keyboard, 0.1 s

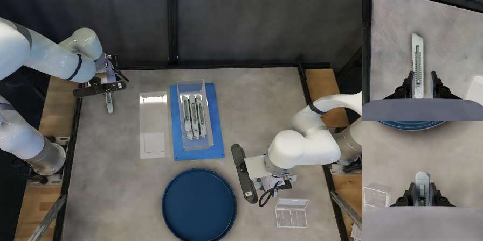R 266 908 202, 3 99 -11, -18 12 98, 22. L -297 920 578, -1 100 0, 97 1 23, 26. Camera 978, -1 90 43, 100 1 0

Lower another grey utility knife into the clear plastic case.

R> x22 L> x1
